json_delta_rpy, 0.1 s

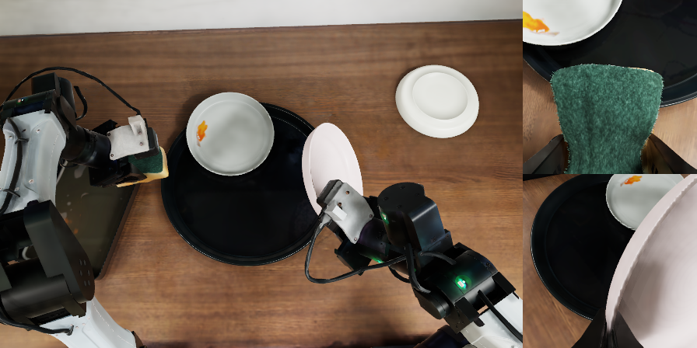R 223 -70 195, 50 56 -66, 79 -61 8, 5. L 361 258 121, 10 -48 -87, -98 -20 0, 48. Camera 22 37 905, 37 -1 -93, -3 -100 0

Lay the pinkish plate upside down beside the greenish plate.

{"right": {"position": {"x": 5.9, "y": -14.0, "z": 3.1}, "rotation": {"roll": 2.7, "pitch": 0.2, "yaw": -2.4}, "grip": 0.01}, "left": {"grip": 0.48}}
